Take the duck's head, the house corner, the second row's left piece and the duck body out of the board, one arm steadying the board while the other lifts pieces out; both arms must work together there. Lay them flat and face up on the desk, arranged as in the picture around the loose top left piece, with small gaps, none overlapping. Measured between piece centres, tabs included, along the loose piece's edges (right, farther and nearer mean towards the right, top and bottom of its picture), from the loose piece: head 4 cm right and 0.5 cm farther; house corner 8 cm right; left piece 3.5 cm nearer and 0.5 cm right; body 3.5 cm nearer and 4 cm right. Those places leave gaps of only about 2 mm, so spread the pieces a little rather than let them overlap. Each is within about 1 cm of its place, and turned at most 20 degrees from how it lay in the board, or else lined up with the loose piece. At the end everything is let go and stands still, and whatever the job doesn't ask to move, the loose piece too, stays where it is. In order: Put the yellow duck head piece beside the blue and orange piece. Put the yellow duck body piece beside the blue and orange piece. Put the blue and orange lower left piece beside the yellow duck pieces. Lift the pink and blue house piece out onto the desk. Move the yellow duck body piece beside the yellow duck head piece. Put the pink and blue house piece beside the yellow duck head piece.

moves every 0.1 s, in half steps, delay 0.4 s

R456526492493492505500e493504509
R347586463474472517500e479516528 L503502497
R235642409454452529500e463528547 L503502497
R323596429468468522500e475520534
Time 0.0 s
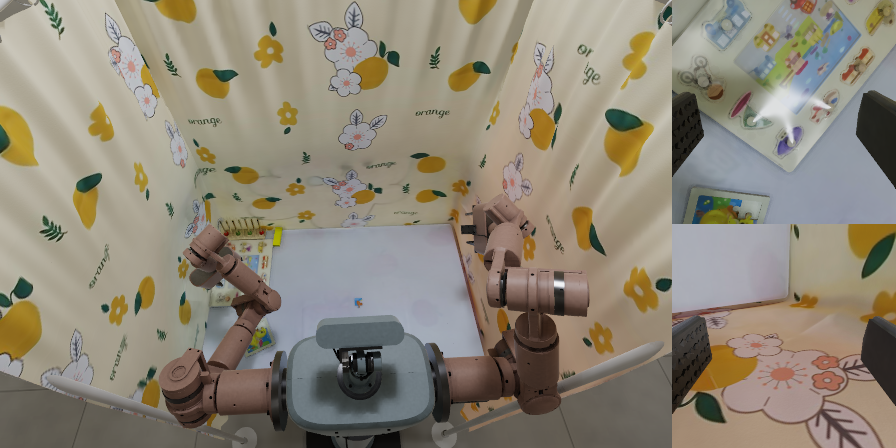C555 R601744412499582558497442582082e567643314 L399784394499595532573479565082e441760359

R318590392462468524500e476524536
R272596342453460532500e469530541
R321568355458468525500e474526532
R431524437482488509500e491512515
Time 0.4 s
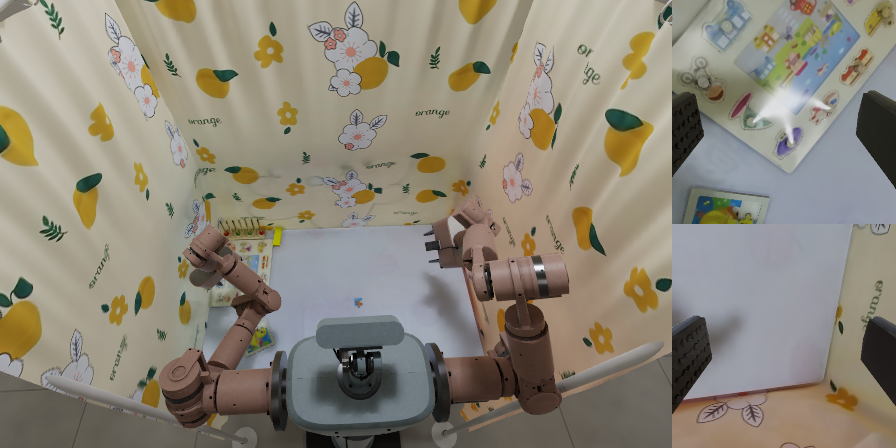C555 R567762402477590538484458590082e563647319 L399784394499595533573479565082e441760359

R488506487
hold
hold
hold
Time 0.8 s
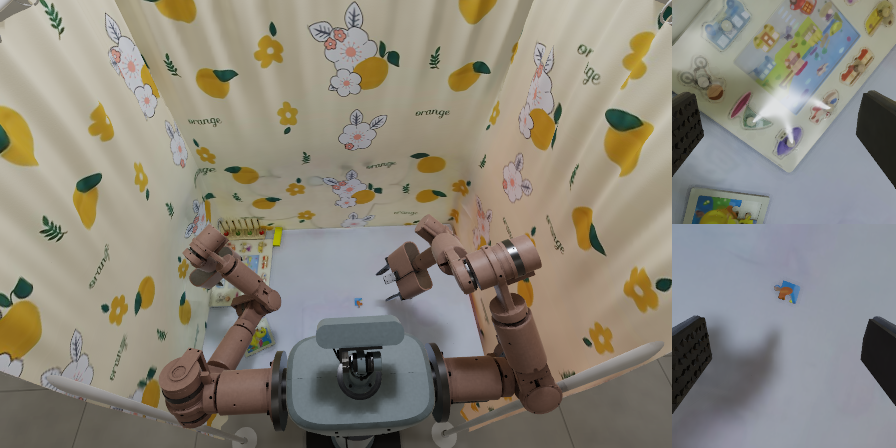C555 R531777376456590506469479593082e558651325 L399784394499595533573479565082e441760359

hold
L503500501497504499500e501494502
L511496506493512494500e503476512
L525490514487524488500e504452520
L540482518482536483500e505428528
L558470520483550479500e506412530
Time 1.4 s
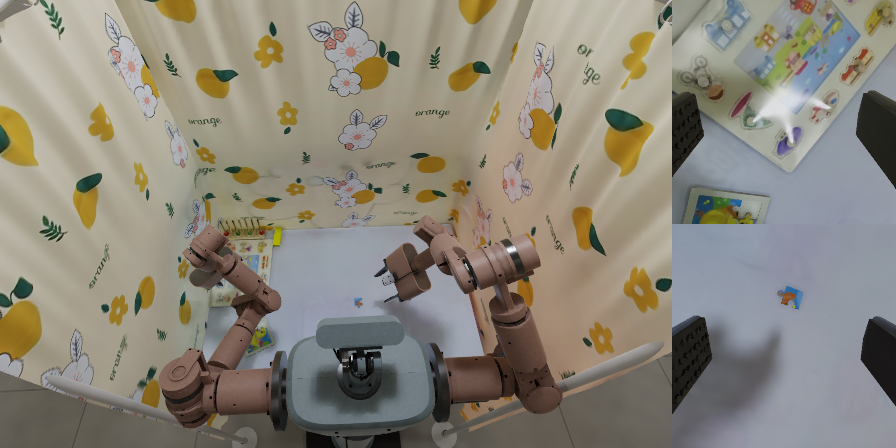C555 R530777376456590505469479593082e558651325 L399784394499595532573479565082e441759359

L570456519484562476500e507398527
L580442517486570476500e506388521
L585430513492576475500e506388515
L583424508497578477500e505392507
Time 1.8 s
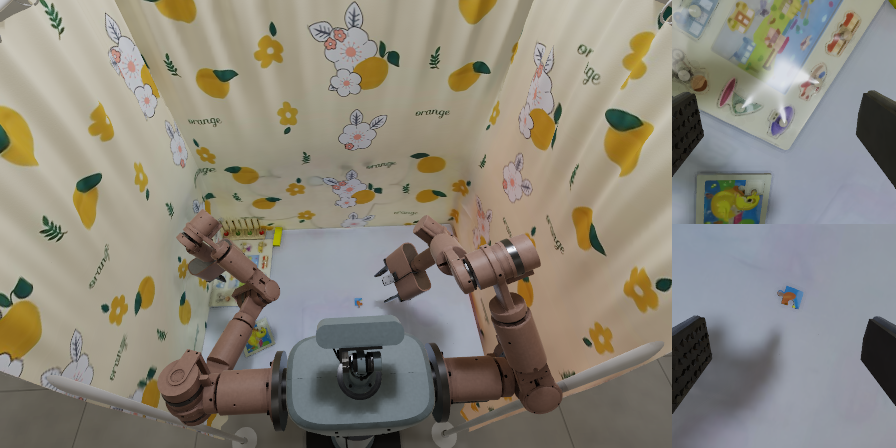C555 R530777376456590505469479593082e558651325 L405782397513597521584478550082e441749363

L574424502501574482500e504402500
L564430498503566486500e505418496
L549444498504552490500e502438495
L530466499504532494500e502462495
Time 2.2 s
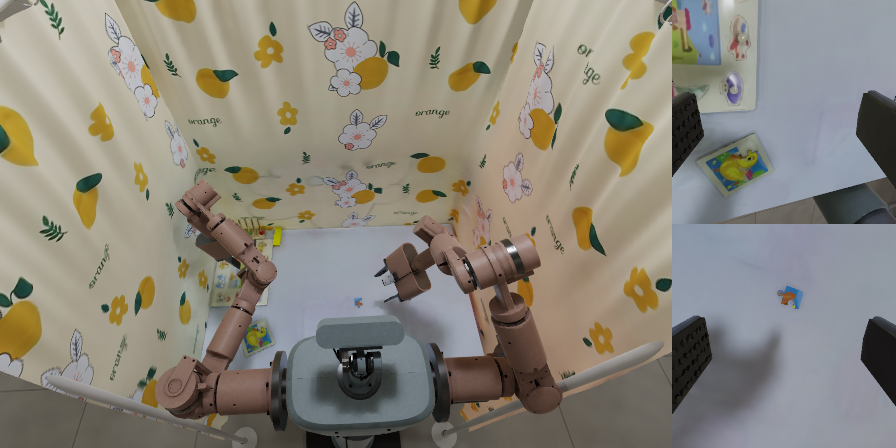C555 R530777376456590505469479593082e558651325 L419773399533594501594467511082e442730367

L512484497501512497500e501484497
L502496499
hold
hold
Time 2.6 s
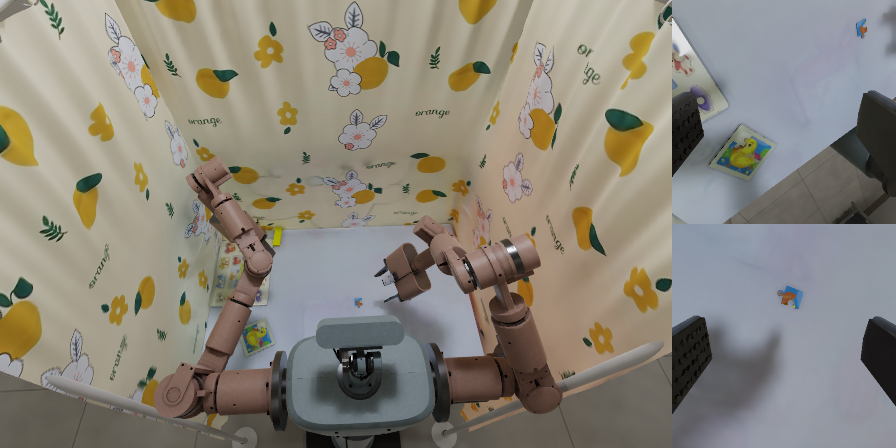C555 R530777376456590505469479593082e558651325 L433758399540590484583457465082e442712367

hold
Le500496500
L496498501502504499500e499492498
L491498506504508499500e496484500
L488500507505510496500e493474499
L485500506507514495500e490468497
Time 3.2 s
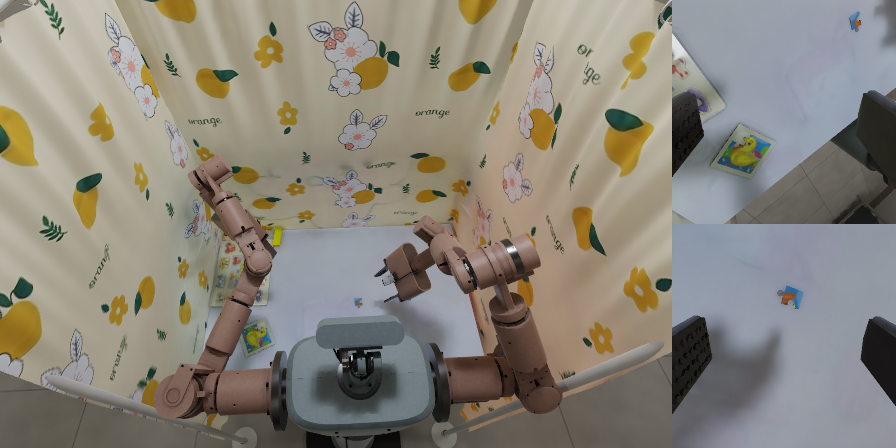C555 R530777376456590505469479593082e558651325 L434757399540590483582457462082e443711366

L483500507507518495500e488462496
L481502507507522495500e485458495
L484502509509528496500e485456495
L486502508512532497500e488454492
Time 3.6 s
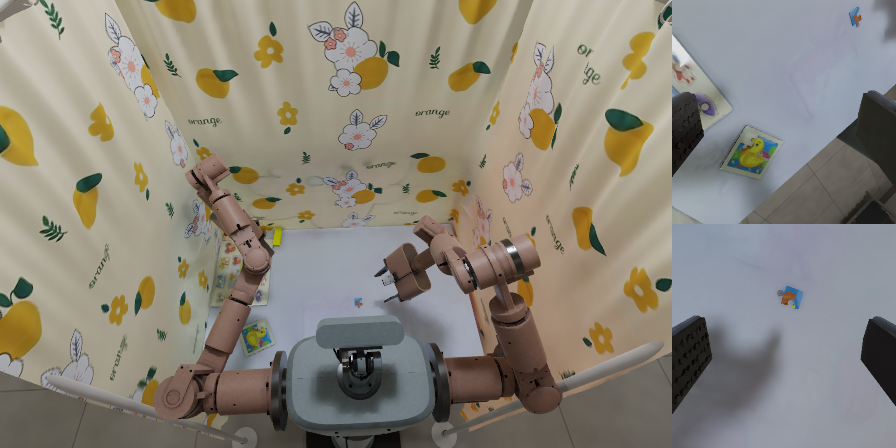C555 R530777376456590505469479593082e558651325 L432757400541590483578456455082e441707366

L486504508512536497500e485454491
L489506509513540499500e484454492
L491504515514542498500e485454489
L494502517517544500500e485456489
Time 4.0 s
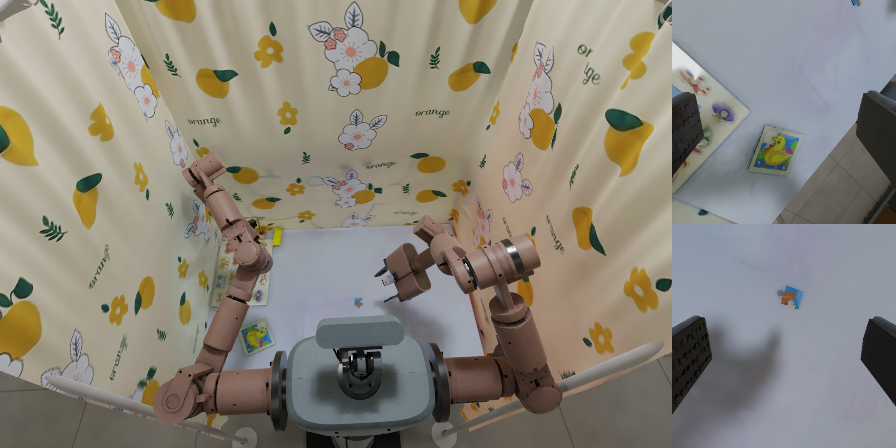C555 R530777376456590505469479593082e558651325 L428758402540590481566458438082e439698365

L499502520517546500500e488460487
L504500520518546501500e488464487
L509498522518546501500e491466489
L508496525516542502500e489472489
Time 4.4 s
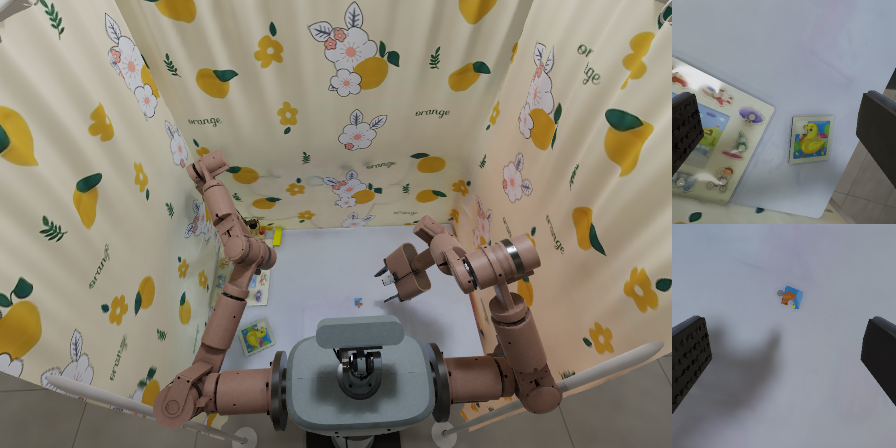C555 R530777376456590505469479593082e558651325 L426760404534592479543465417082e435689363

L510494526515536500500e490476491
L509494522513530501500e493480492
L509494518509522501500e496486495
L506496510504512500500e497492497
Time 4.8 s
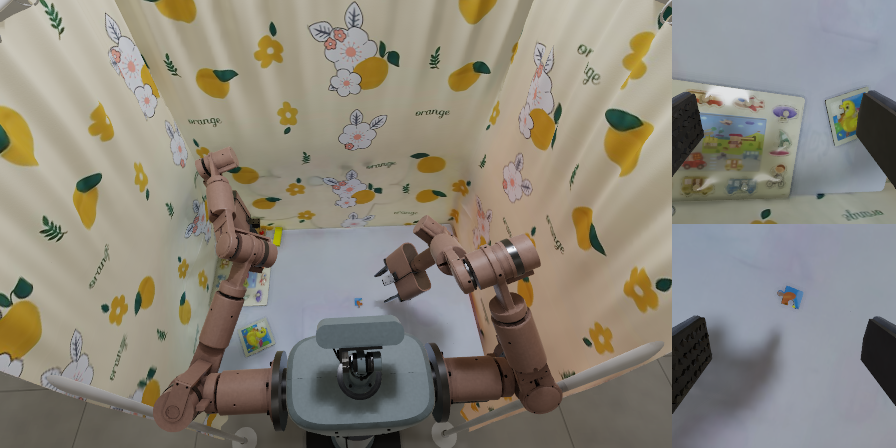C555 R530777376456590505469479593082e558651325 L426760408526595480513476404082e433682361

L501500504e501496497
hold
hold
hold
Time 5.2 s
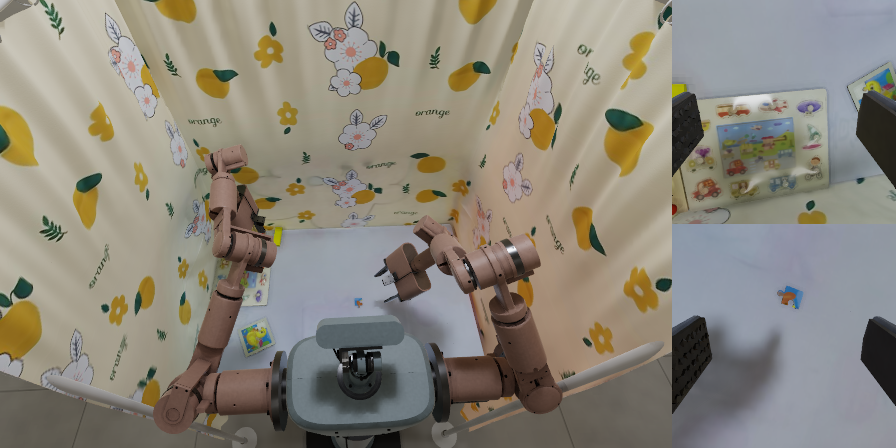C555 R530777376456590505469479593082e558651325 L428759412522596483494484401082e432678360

hold
L495508498500502500500e497498499
L483532485497508497500e486498503
L471564466493516492500e468500511
L464592443487526488500e452504515
L467610418483538485500e441508519
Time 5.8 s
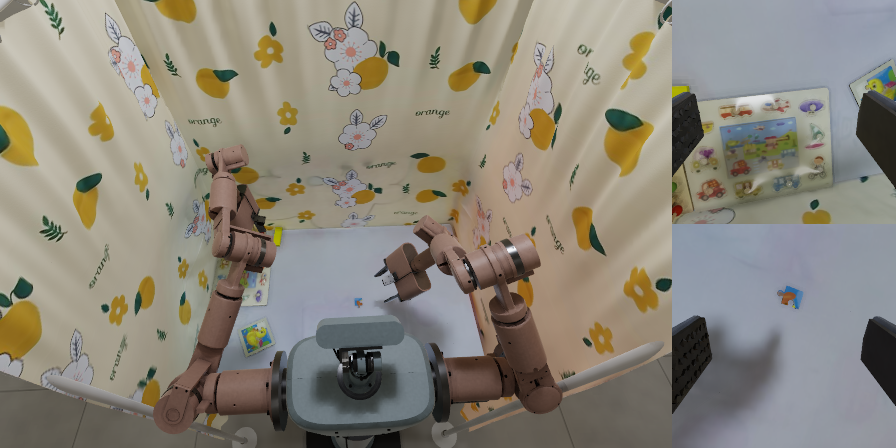C555 R530777376456590505469479593082e558651325 L428759413522596483492485401082e432678360

L476616398484548481500e434508518
L489614382484558476500e431512517
L504600376486568471500e431516517
L514584380491572467500e434516514
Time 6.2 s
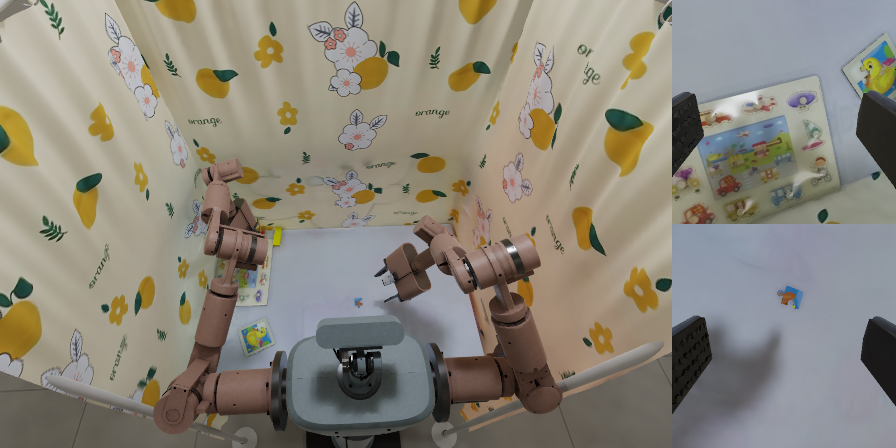C555 R530777376456590505469479593082e558651325 L422774404524594474474480405082e424678362

L523566391495568465500e442514511
L526548410500562468500e453512506
L521532435502548473500e465508503
L514516464502528484500e479506502
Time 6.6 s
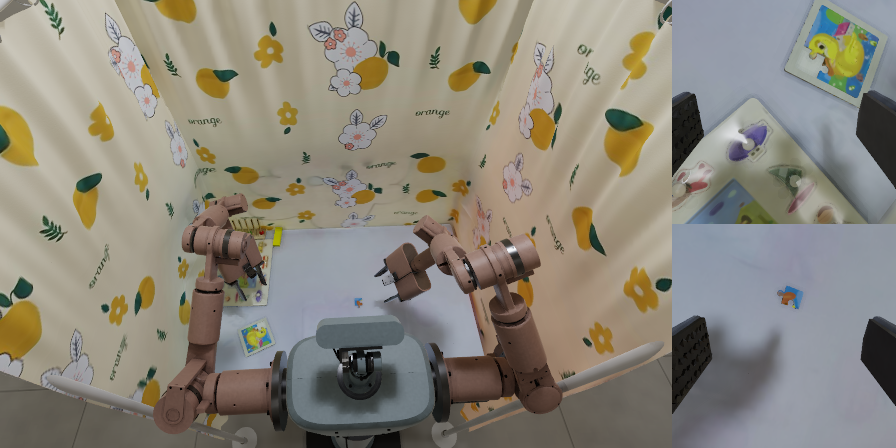C555 R530777376456590505469479593082e558651325 L420797379523586454430481431082e411680365

L506506487500510496500e492502501
hold
hold
hold
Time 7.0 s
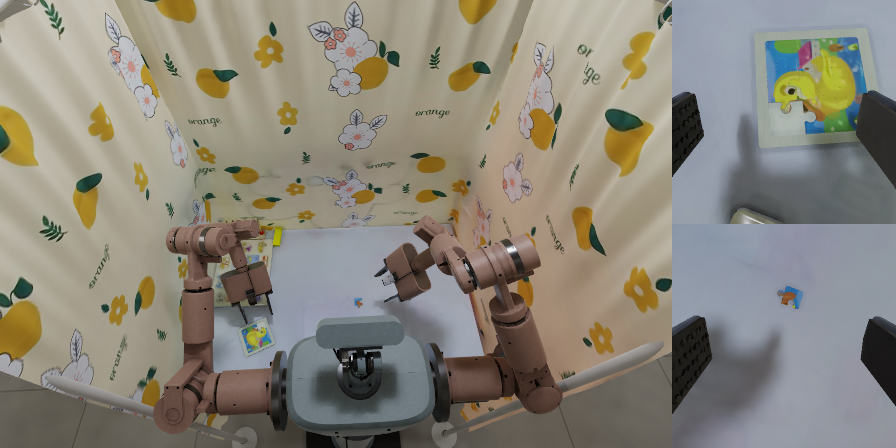C555 R530777376456590505469479593082e558651325 L424807363519581445406498465082e402683367

hold
R497502499e502500506
R485508495497496503500e503504514
R470518484497490508500e502510525
R456528477496488510500e503514533
R442534467493486514500e502520542
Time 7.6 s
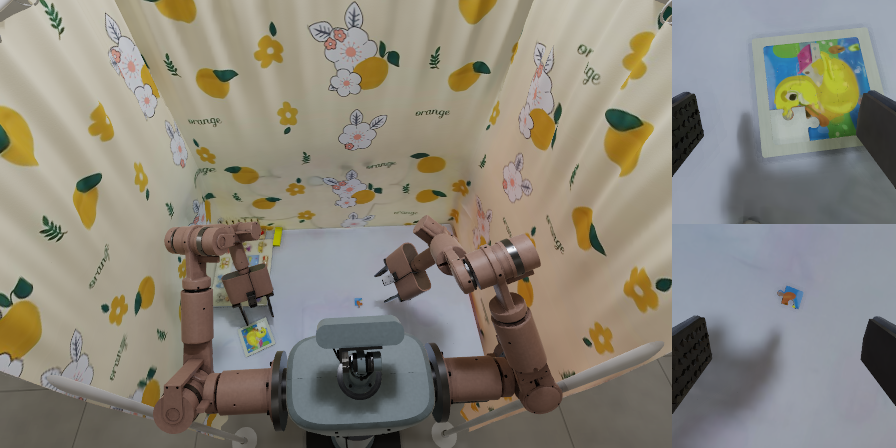C555 R531777376456590505469479593082e558652326 L425807362518581444405499468082e401683367

R428538460492484516500e504526552
R418540451490484519500e505532561
R410540443490482523500e505542567
R403538436489484526500e506552573
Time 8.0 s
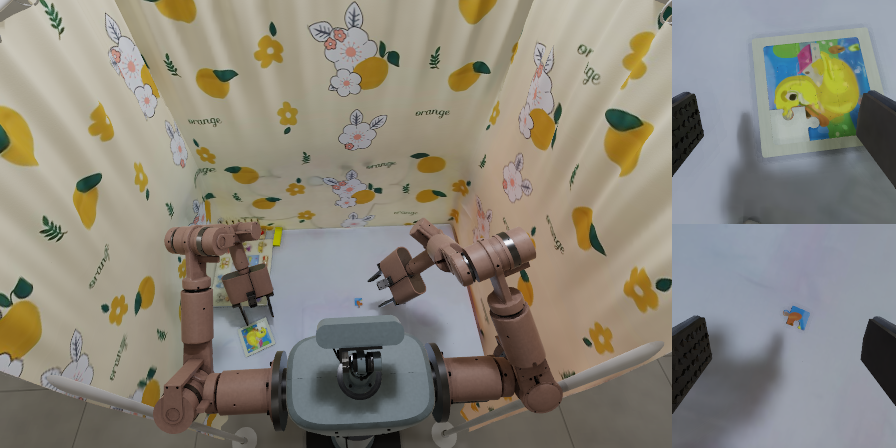C555 R524782372451587500463479591082e559654331 L425807362518581444405499468082e401683367

R397534432490486528500e507560575
R394528429489488530500e507570577
R391522428487492531500e510580578
R392514429487496531500e511590575
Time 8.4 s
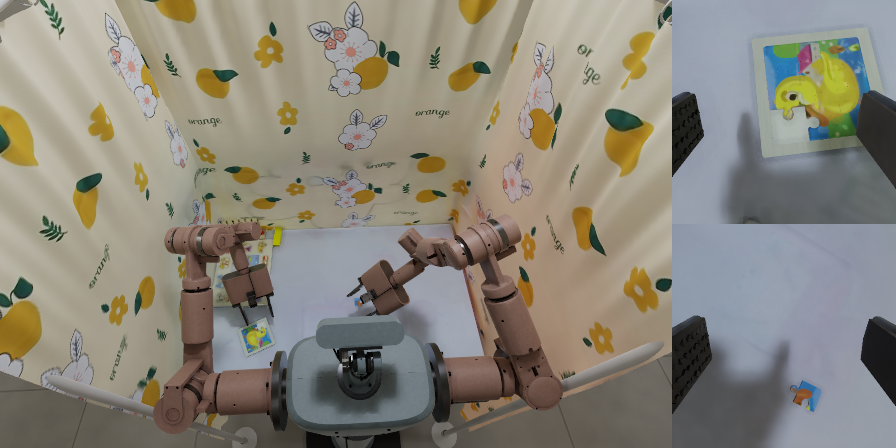C555 R506790362439578488454478586082e560661344 L425807362518581444405499468082e401683367

R394504435487502531500e511598569
R399500442487506531500e510606563
R402496449485508528500e512614558
R410494459484512524500e515618548
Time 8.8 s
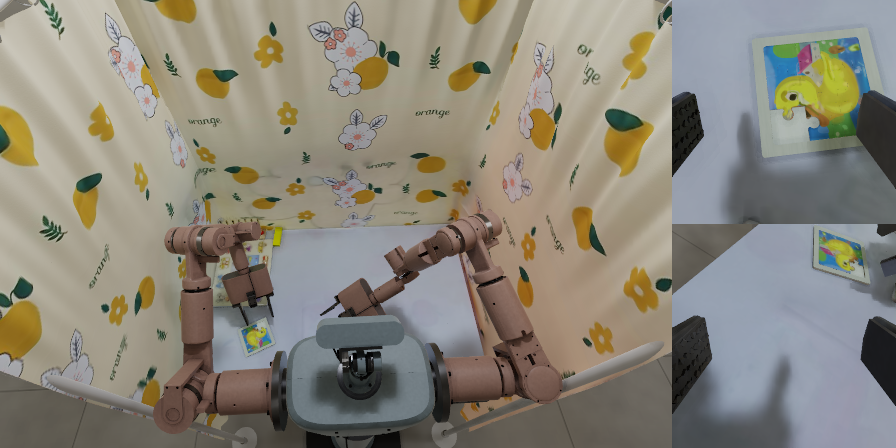C555 R483794348424561477452472583082e561676359 L425807362518581444405499468082e401683367

R418496468485516521500e516626539
R425500479483518518500e516628528
R434502486482518514500e516628517
R442508491482520509500e518628508
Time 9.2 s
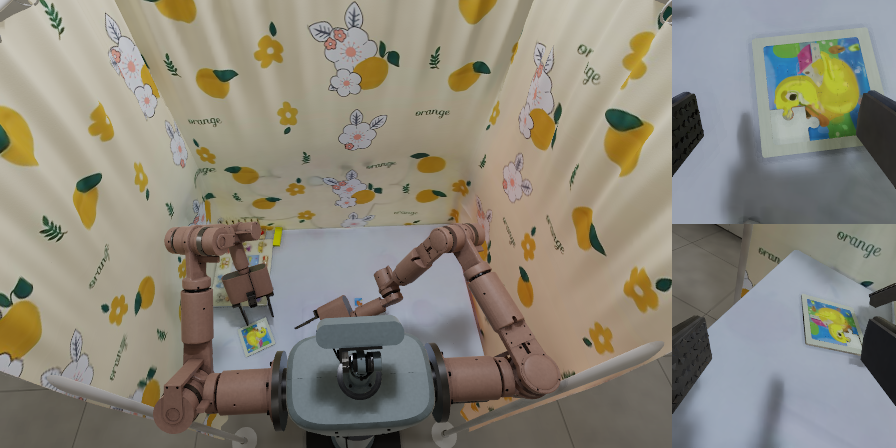C555 R462794337412542477462468587082e564698372 L425807362518581444405499468082e401683367

R452518498481520506500e518626497
R461526499480518504500e517622489
R467530503481518501500e516614481
R474536500482516499500e517608474
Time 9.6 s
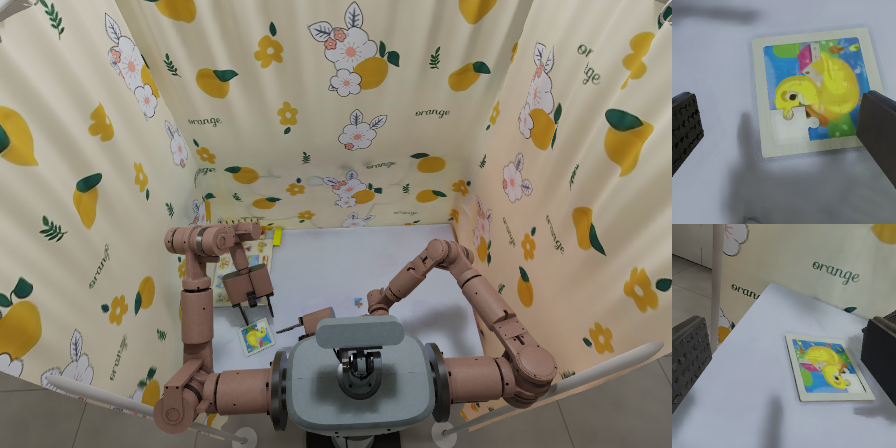C555 R446793333405528485477472593082e567723377 L425807362518581444405499468082e401683367

R481540497481514497500e516598470
R487542499481512495500e515588468
R490542496483510496500e514578466
R494538496485510495500e513566467
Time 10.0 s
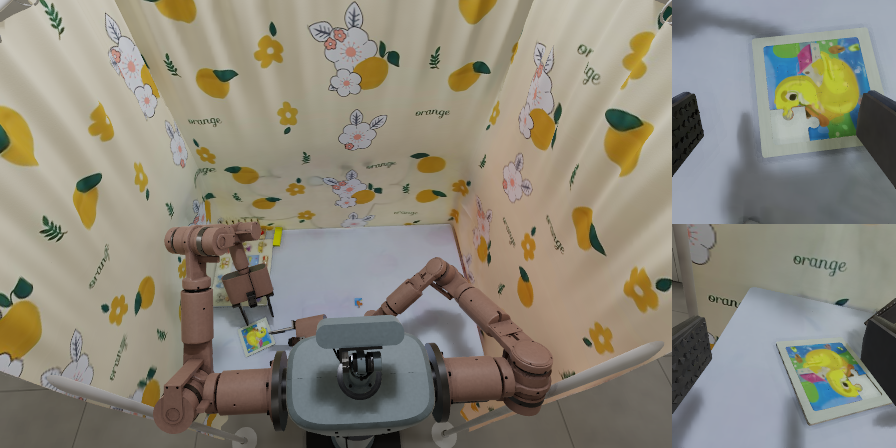C555 R438798334403525495490482598082e571747374 L425807362518581444405499468082e401683367

R497534493487506494500e511556470
R498528494488506496500e509542475
R499522496493504499500e505530481
R500512496e504516488
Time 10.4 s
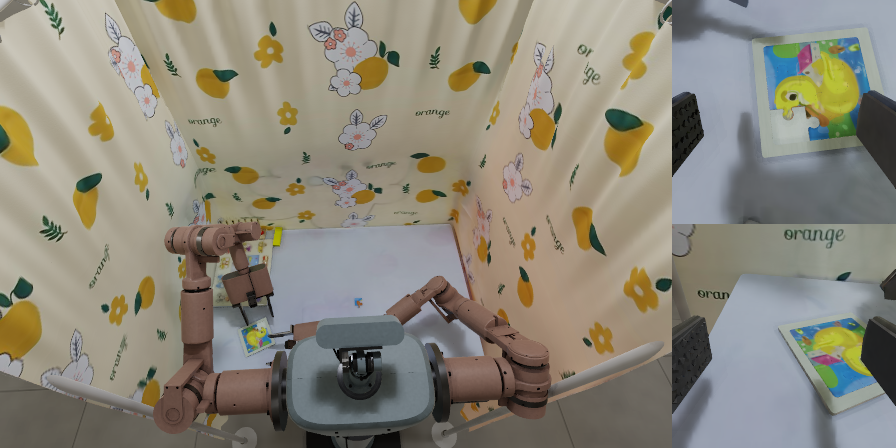C555 R435807334404528500498493600082e574764368 L425807362518581444405499468082e401683367

R499504498e500506496
hold
hold
hold
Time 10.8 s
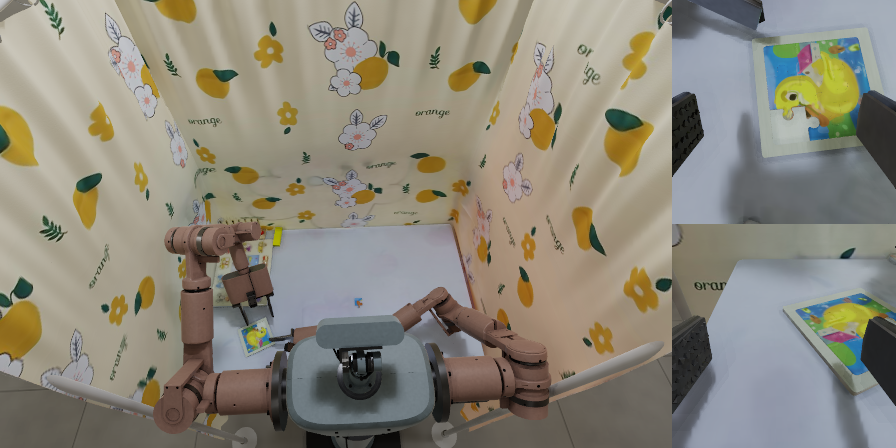C555 R435812333405530501501499600082e575772364 L425807362518581444405499468082e401683367

hold
R502506499497502499500 L500502494499498498460
R503510497 L501506487499496498460
R503516497 L501516476499492498460
R503520497499502498500 L502526467497490499463e461510500
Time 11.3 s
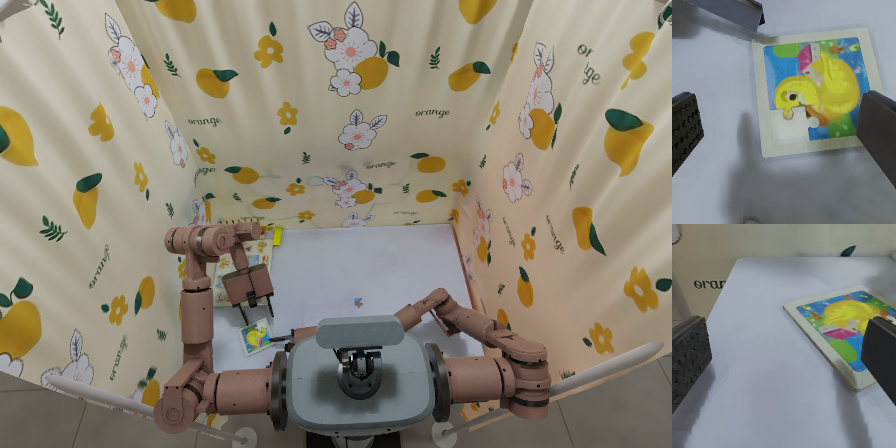C555 R435812333405530501501499600082e576773363 L425807362518581444405499468082e401683367

R501518497 L502530478497494499480e465522503
R500510500 L501530493499498498493
R500506500 L499524498
R500506500 L500516500
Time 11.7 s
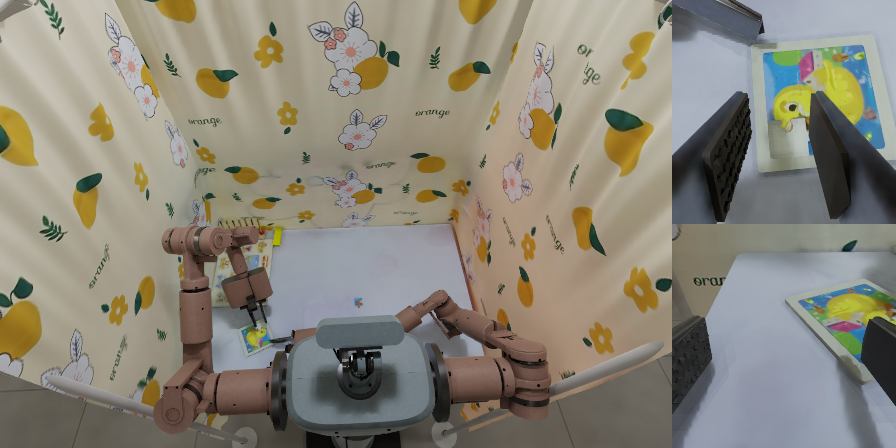C555 R435814333405531502502500600082e576775362 L425810358521581445407500464023e399684367

L500510500
L500508500e486508502
L500504500e485506500
hold
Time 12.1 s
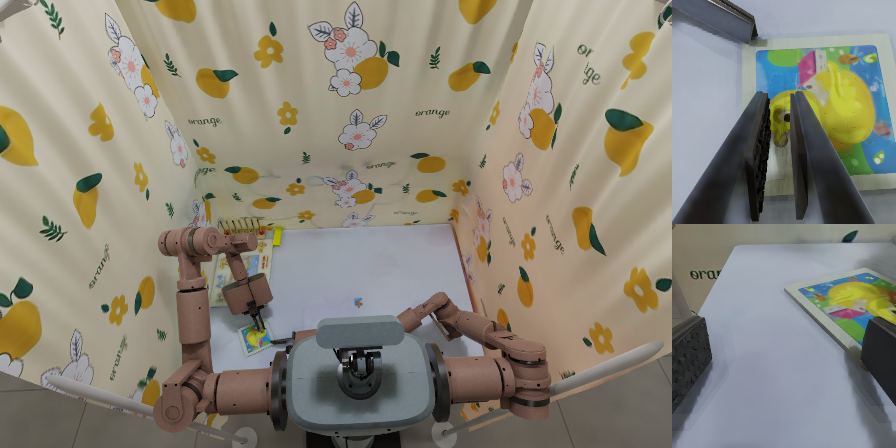C555 R435817333405531502502500600082e576776361 L425815356523580444408500462009e395688368

hold
hold
hold
L502504499
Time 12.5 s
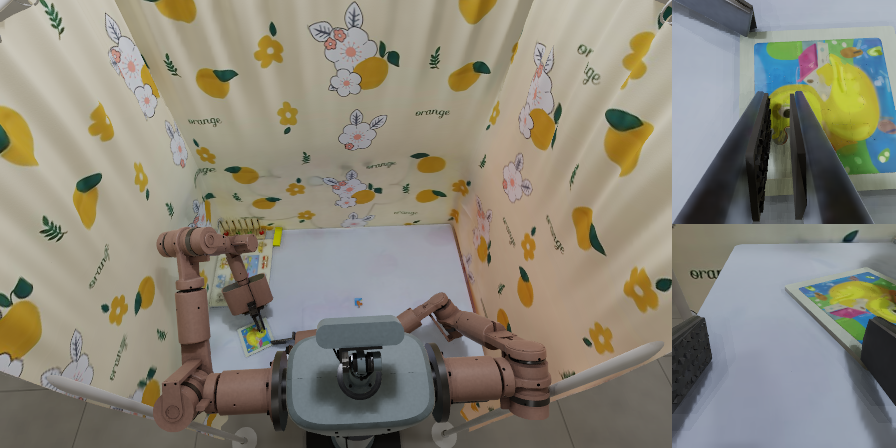C555 R435817332405531502502500600082e576776361 L425816356523580444408500462009e393689368

L501508497
L499508498
L500506500
hold
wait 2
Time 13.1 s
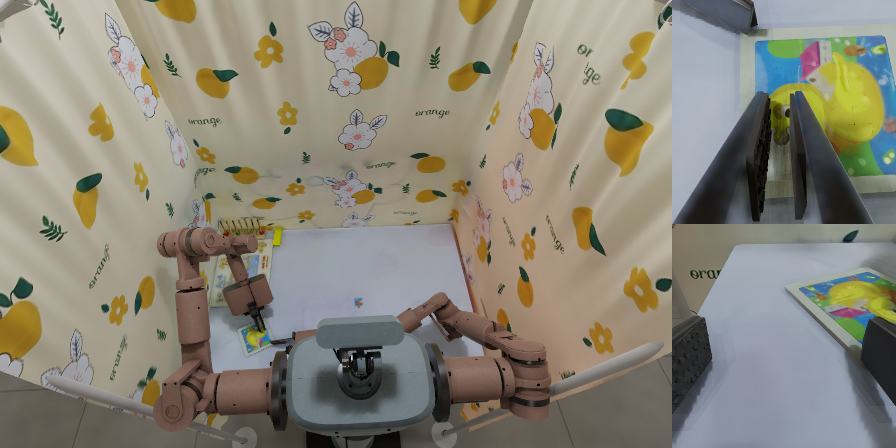C555 R435817332405531502502500600082e576776361 L425817356523580445408500462009e393690368

hold
L500504500
L501508502
L501508502
L500506500
hold
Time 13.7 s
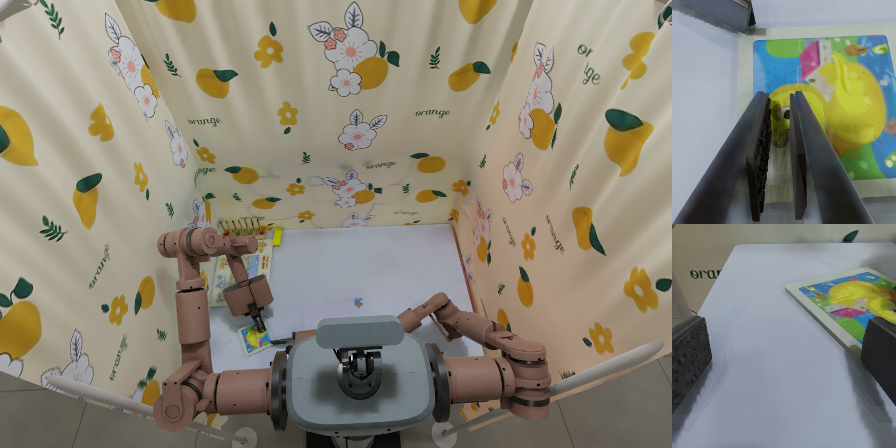C555 R435817332405531502502500600082e576776361 L425818356523580444408500462009e393691369

hold
hold
hold
hold
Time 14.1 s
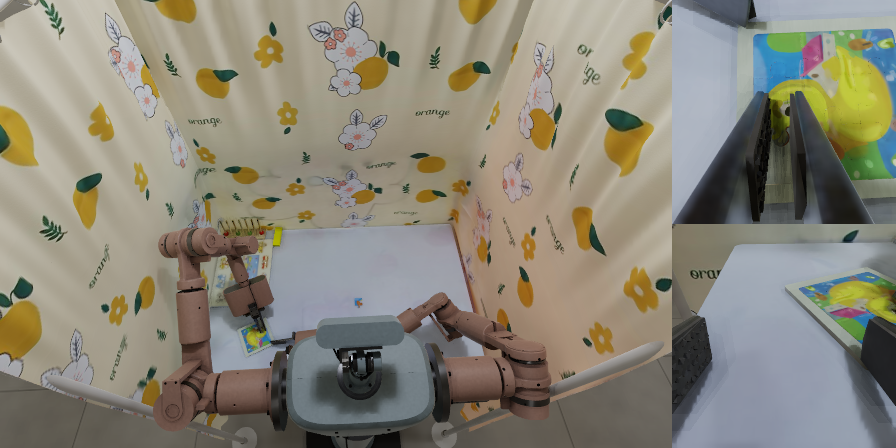C555 R435817332405531502502500600082e576776361 L425819356523580444408500462009e393692369

L500502500
L500502500500500500495
L500502500500500500495
L500502500502500499495
L500502500502500499495
L501502502500500500495
L501502502500500500506
hold
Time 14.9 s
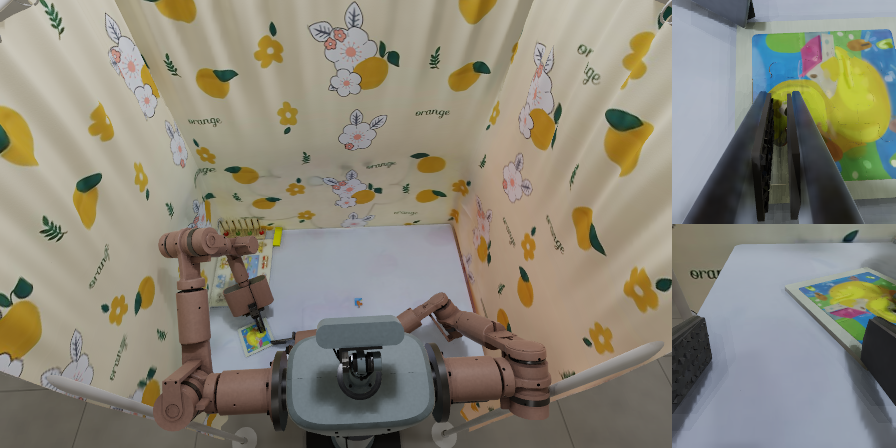C555 R435817332405531502502500600082e576776361 L425819356523580444408500462006e393692369

hold
hold
L501490502
L501480502
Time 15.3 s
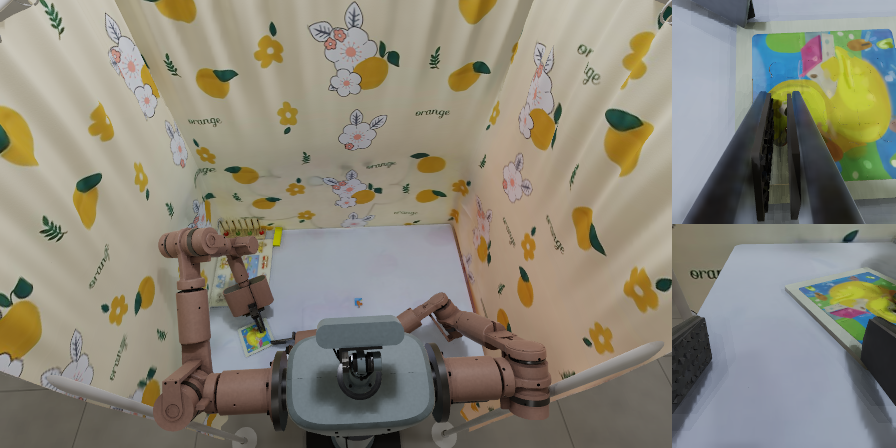C555 R435817332405531502502500600082e576776361 L425819356523580444408500462006e393691369

L512460504500494500500
L526442505498488501500
L563448511497474499500
L597460515499464496500
L613476517499460496500
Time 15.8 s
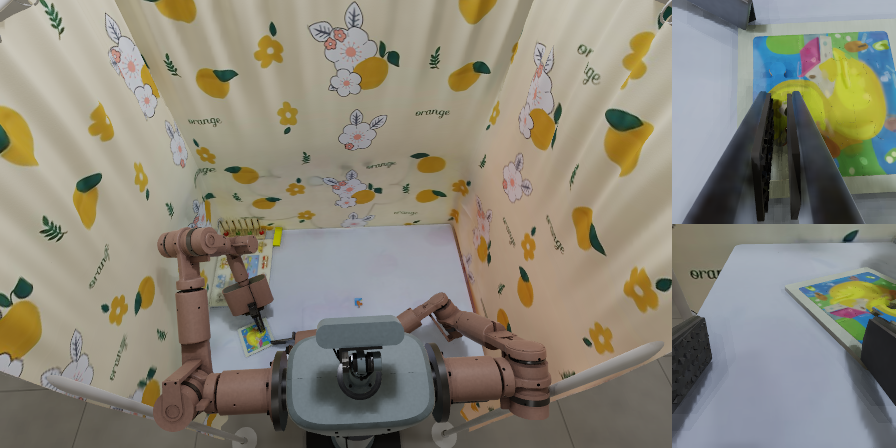C555 R435817332405531502502500600082e576776361 L426817356523580445408500461006e393690368

L620492519497456497500
L620498519497456497500
L619500517499456496500
L619500517499456496500
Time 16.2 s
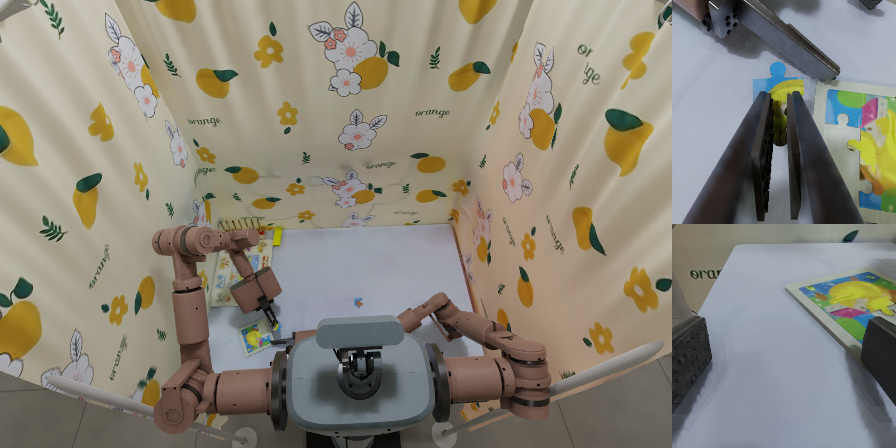C555 R435817332405531502502500600082e576776361 L438808358534579449417500445006e394683366

L621498516497456497500
L621498516499456496500
L618500515499456496500
L618502515499456496500
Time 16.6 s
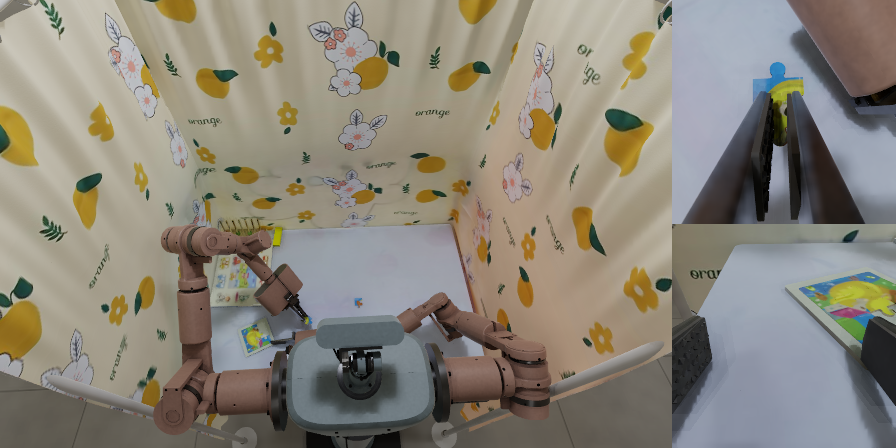C555 R435817332405531502502500600082e576776361 L467807363553577464444500417006e401681366

L619504517499456496500
L594518509499466496500
L575528504501474497500
L543532500499484498500
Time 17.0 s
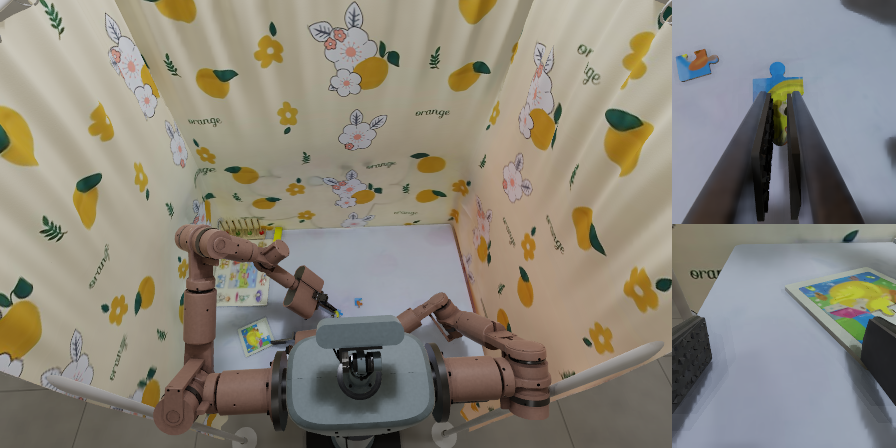C555 R435817332405531502502500600082e576776361 L492806368565575484475501403006e409682367

L518532497497492499500
L506526500
L504516499
L502510499
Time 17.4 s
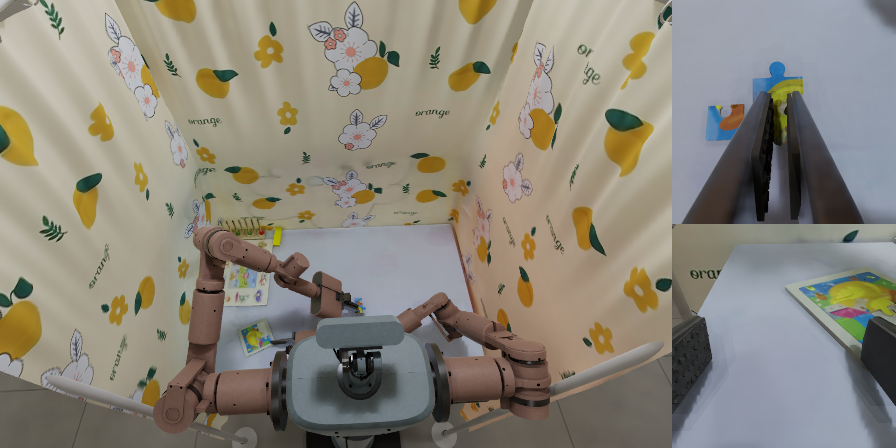C555 R435817332405531502502500600082e576776361 L511810371568573500498501400006e415689370

L500508500
L500504500
hold
hold
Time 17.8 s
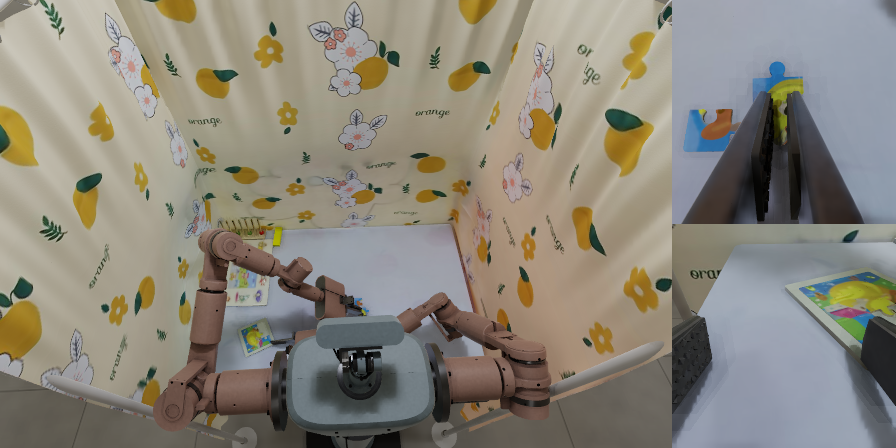C555 R435817332405531502502500600082e576776361 L512814371569573501501500400006e416695372

hold
L502502506
L506502510
L515502522500504500500
L522502532
L525506542501504502500
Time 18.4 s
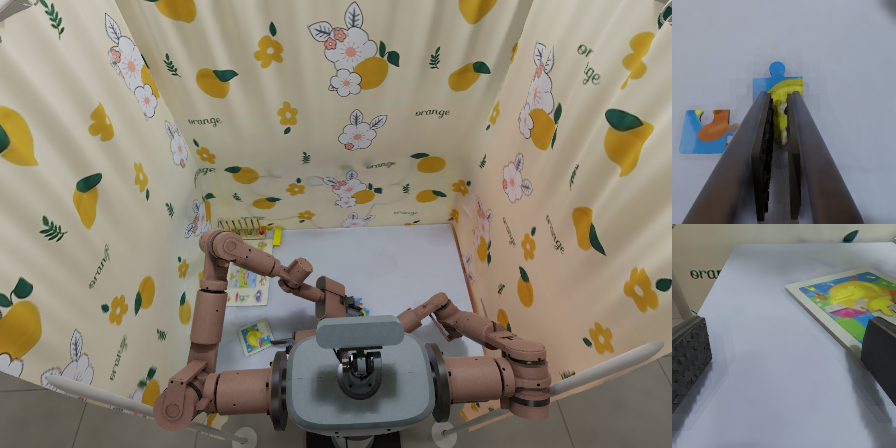C555 R435817332405531502502500600082e576776361 L513815371569573501501500400006e416696373

L527508545501506502500
L521508535503506501500
L515508522
L508510510
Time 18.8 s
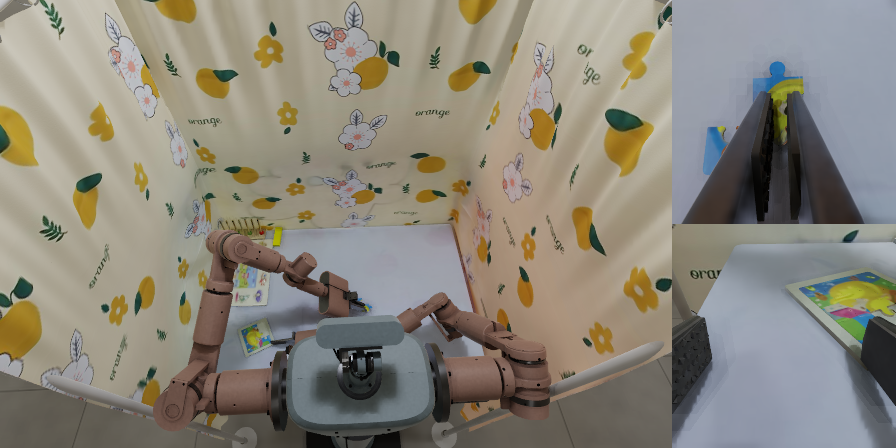C555 R435817332405531502502500600082e576776361 L516815376569572499499499400006e422695372

L503512501
L499510498
L499508498
hold
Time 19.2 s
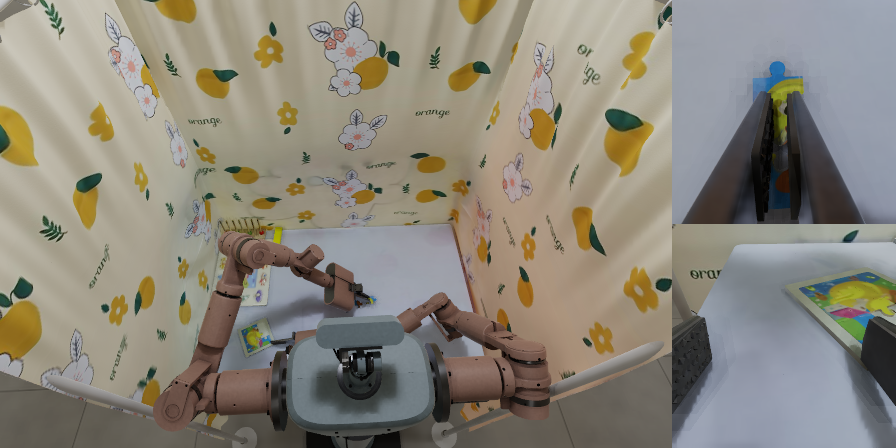C555 R435817332405531502502500600082e576776361 L520816383569573498497501400006e429695370

Le491506504
Le491504504
hold
hold
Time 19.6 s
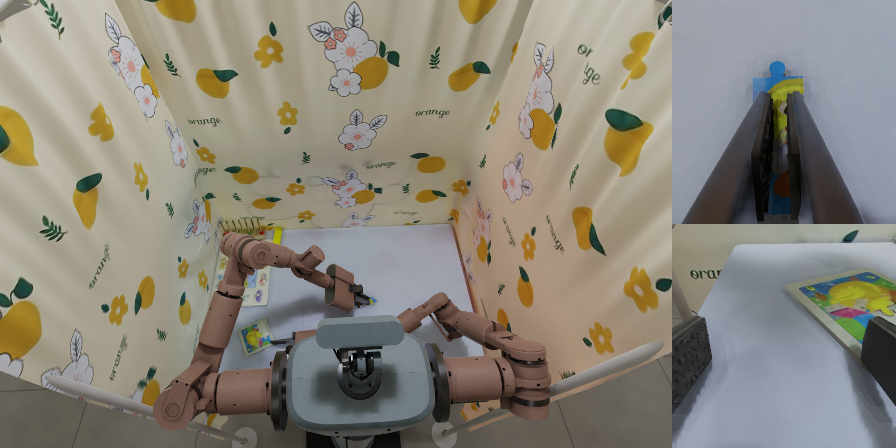C555 R435817332405531502502500600082e576776361 L520818383568573498497500400006e430697371

hold
L500498500500500500514
L501498502500500500510
hold
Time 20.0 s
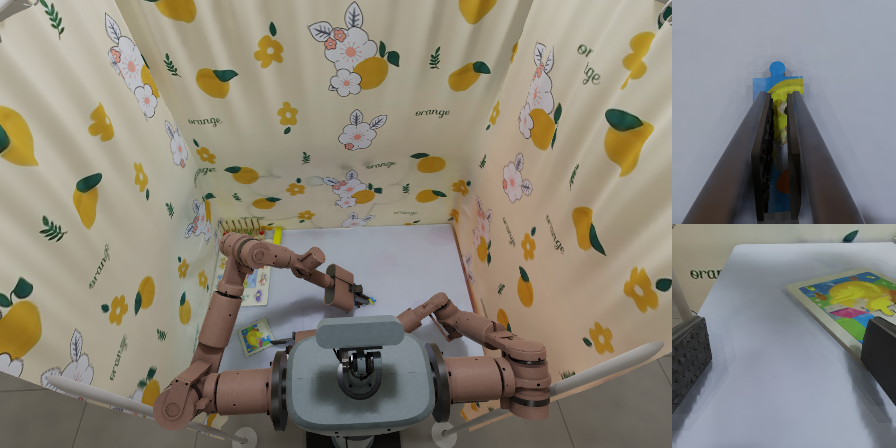C555 R435817332405531502502500600082e576776361 L520819383568573498496501400006e429698371

hold
hold
hold
hold
